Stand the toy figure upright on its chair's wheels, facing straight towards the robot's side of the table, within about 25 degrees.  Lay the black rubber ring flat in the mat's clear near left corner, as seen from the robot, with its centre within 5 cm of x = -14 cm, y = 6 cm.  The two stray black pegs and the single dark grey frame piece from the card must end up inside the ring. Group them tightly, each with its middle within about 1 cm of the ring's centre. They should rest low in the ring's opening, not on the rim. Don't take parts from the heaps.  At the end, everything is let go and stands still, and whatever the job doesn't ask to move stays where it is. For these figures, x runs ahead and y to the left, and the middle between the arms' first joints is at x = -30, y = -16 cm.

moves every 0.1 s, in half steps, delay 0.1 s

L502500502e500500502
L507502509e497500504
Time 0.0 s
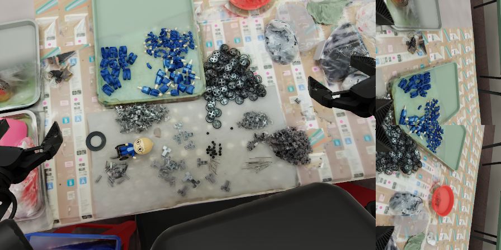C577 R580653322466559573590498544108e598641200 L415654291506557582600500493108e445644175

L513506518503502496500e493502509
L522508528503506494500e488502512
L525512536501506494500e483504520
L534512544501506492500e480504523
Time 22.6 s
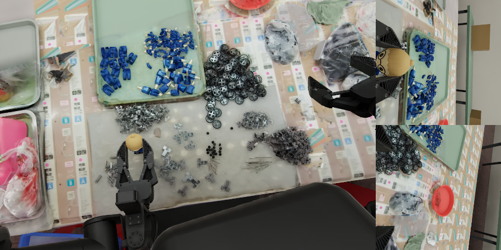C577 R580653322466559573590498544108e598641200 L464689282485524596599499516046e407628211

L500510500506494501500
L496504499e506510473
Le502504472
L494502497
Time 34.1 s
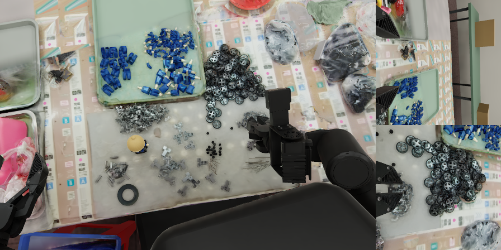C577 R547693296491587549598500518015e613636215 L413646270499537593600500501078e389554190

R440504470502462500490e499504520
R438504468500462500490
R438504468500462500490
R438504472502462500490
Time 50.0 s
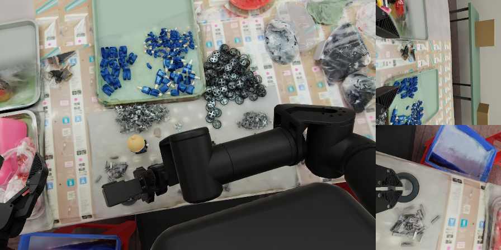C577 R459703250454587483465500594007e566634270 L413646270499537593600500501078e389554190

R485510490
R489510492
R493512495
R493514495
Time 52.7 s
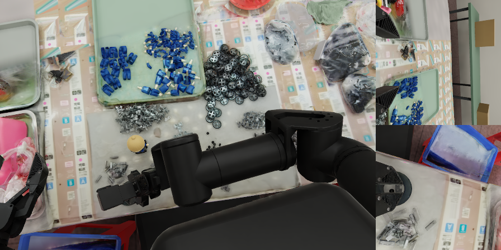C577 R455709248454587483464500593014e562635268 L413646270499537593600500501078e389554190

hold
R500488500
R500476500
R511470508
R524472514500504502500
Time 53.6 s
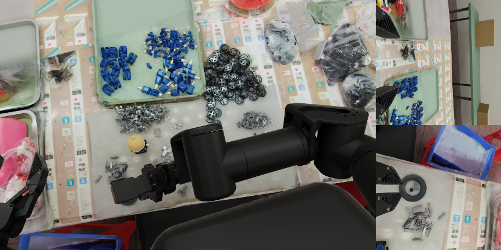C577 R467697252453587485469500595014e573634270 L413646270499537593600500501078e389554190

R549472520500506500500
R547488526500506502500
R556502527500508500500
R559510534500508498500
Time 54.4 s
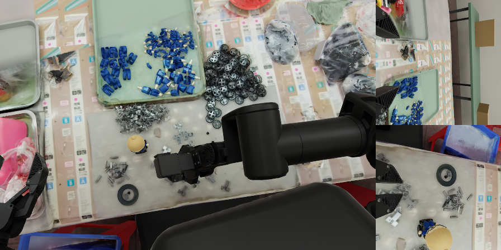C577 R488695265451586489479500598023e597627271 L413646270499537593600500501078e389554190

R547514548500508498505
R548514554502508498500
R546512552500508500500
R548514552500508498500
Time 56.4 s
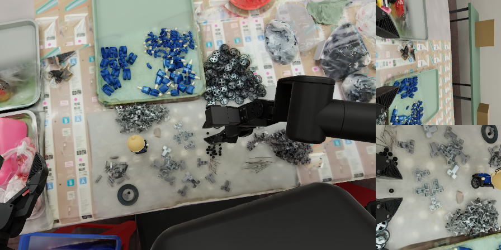C577 R513706292450587495490499599031e617615267 L413646270499537593600500501078e389554190

R498506498
R498502498
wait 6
R500510498500500500491
R500520498500500500491
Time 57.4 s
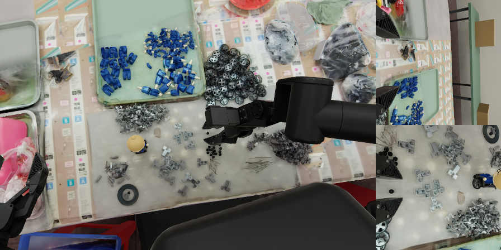C577 R513707292450586495489500599031e617616266 L413646270499537593600500501078e389554190

R500518498500502498493
R500510500
R500502500500500500476
R502502500500500500476
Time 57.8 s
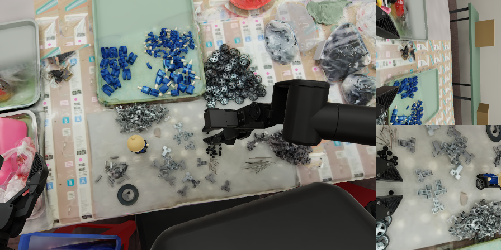C577 R513710291450587495490500599020e616617266 L413646270499537593600500501078e389554190

R502502502500500500484
R504502503500500500494
R504502503500500498494
R504502503500502498494
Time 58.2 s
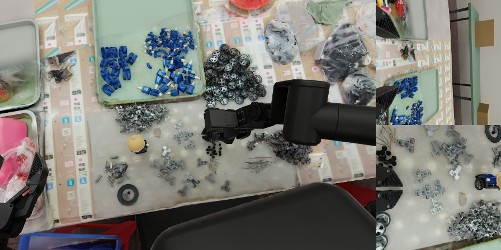C577 R513709291450586495489500599007e616617266 L413646270499537593600500501078e389554190

R504496503
R504492501
R502462500
R497434504
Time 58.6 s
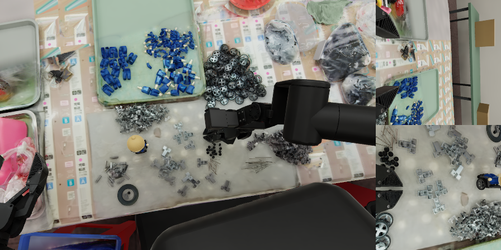C577 R514709291451587495490501600007e616616266 L413646270499537593600500501078e389554190

R493448509
R495478507
R498494502
R498496502
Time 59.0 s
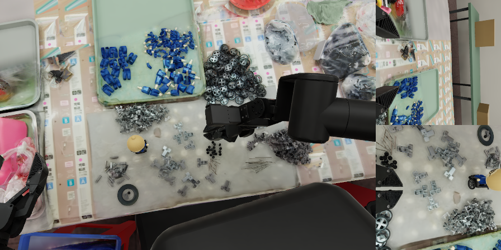C577 R513702291451587495490500600007e618614267 L413646270499537593600500501078e389554190

R498496502
R498496502
R498496502
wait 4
R491492491500498500494
R484484483
R463466464500494502494
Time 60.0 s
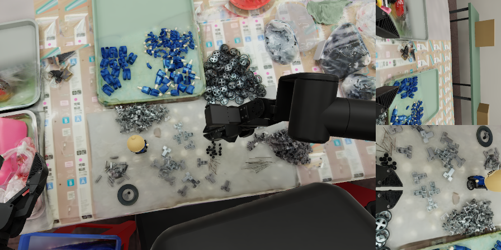C577 R513700290451587495490500599007e617614267 L413646270499537593600500501078e389554190

R447450449502490502494
R442454446502490502494
R443466449502490502494
R460480461500492500494
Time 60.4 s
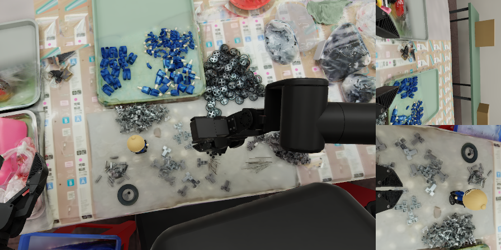C577 R504693281451587492484500599007e612617270 L413646270499537593600500501078e389554190

R460494461500494500494
R454506456500494500494
R447512441498490502494
R450518444500490502494
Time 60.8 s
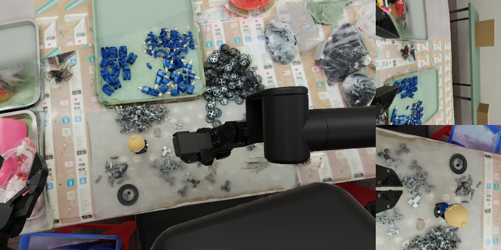C577 R495691273451587490479500598007e604622272 L413646270499537593600500501078e389554190

R452522446500492500494e449538492
R450522446498492500494e443538489
R446518447498492500494
R447520451498492500494
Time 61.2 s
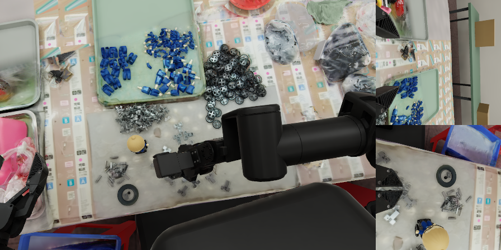C577 R485695263452587487474499596007e594628271 L413646270499537593600500501078e389554190

R442518456500492500494
R441520460500492500494
R439518460500492500494
R441518464500492500494
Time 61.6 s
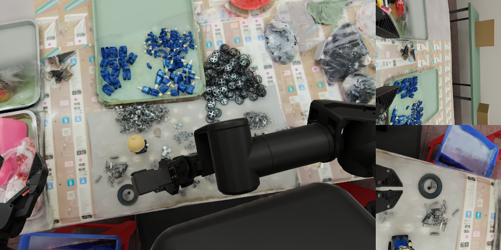C577 R473698255452587484468500595007e581633270 L413646270499537593600500501078e389554190

R441518466
R448516470500496500494
R461512476
R471514481
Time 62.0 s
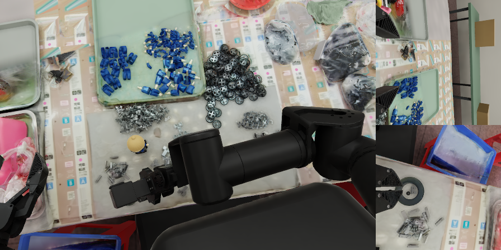C577 R463701249453586482465500594007e570635269 L413646270499537593600500501078e389554190

R474516484
R478514482
R484510487e480498501
R489512492e485496504
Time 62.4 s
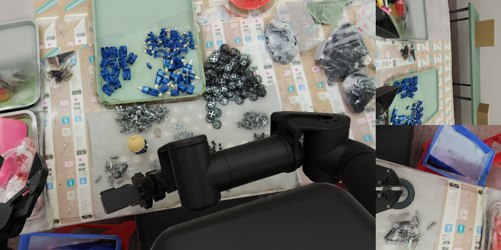C577 R458704246453586482465500594007e565636267 L413646270499537593600500501078e389554190

R492514501
R492514499
R492512497
R495510495
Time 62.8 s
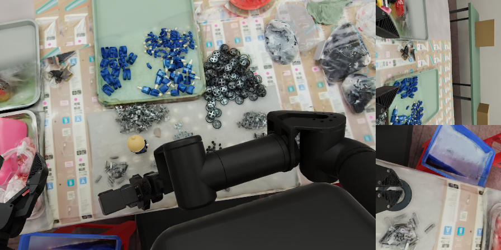C577 R456706245453586482465500594007e564636267 L413646270499537593600500501078e389554190

R497510495
R497510495
R496508497
R499504496
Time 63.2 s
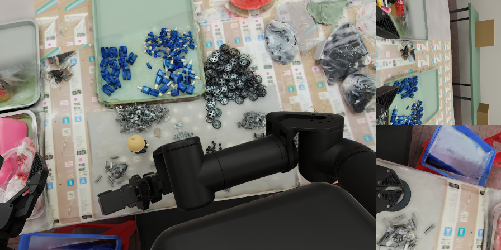C577 R456708245453587482465500594007e563636267 L413646270499537593600500501078e389554190

R499502496
R499502496
hold
hold
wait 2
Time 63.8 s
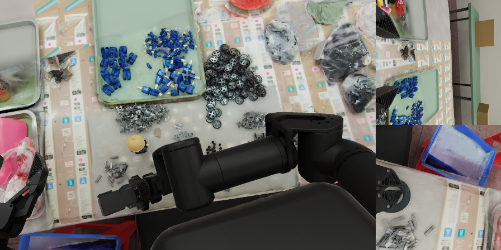C577 R456708245453586482465500594007e563636267 L413646270499537593600500501078e389554190

hold
R500500502
hold
R500500502500500500514
R500500502500500500508
R500500502500500500505
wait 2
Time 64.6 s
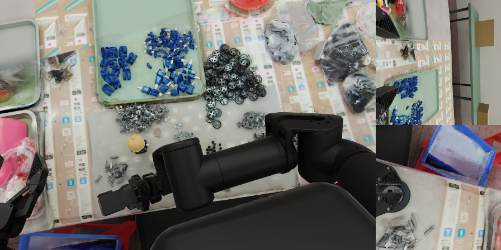C577 R456708245453586482465500594014e563636267 L413646270499537593600500501078e389554190

hold
R500488502
R500476500
R508466503
R515466506
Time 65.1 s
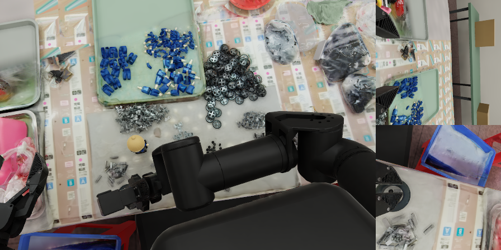C577 R456705245453587482465500594014e564635267 L413646270499537593600500501078e389554190

R540454518502500500531
R559440525502500500531
R549448526502500500523
R533464519500500500508
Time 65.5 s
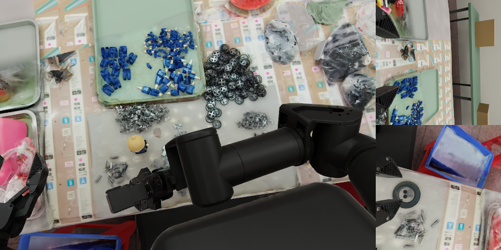C577 R464696248453587482464500593040e569634270 L413646270499537593600500501078e389554190

R517482507
R507494505
hold
hold
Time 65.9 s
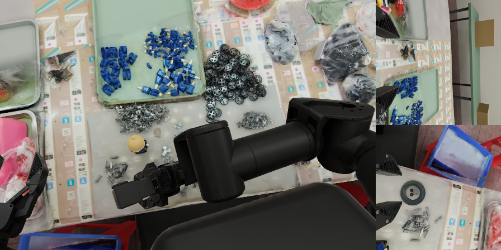C577 R467693249453587482464500593043e573632272 L413646270499537593600500501078e389554190

hold
hold
hold
hold
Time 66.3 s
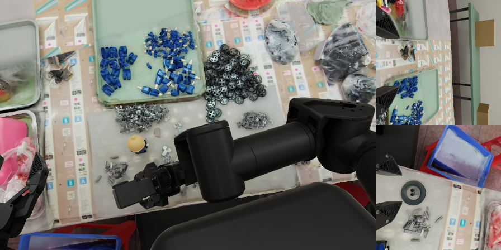C577 R467693249453587482464500593043e573632272 L413646270499537593600500501078e389554190

hold
hold
hold
hold
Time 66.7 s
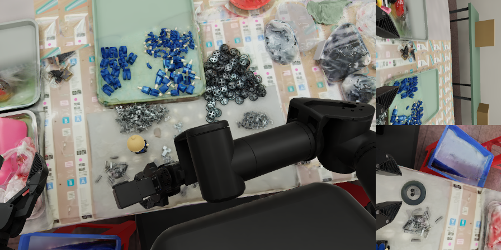C577 R467693249453587482464500593043e573632272 L413646270499537593600500501078e389554190

hold
hold
hold
hold
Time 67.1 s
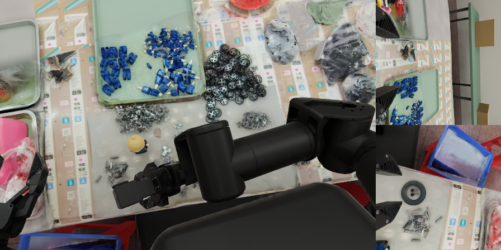C577 R467693249453587482464500593043e573632272 L413646270499537593600500501078e389554190

done
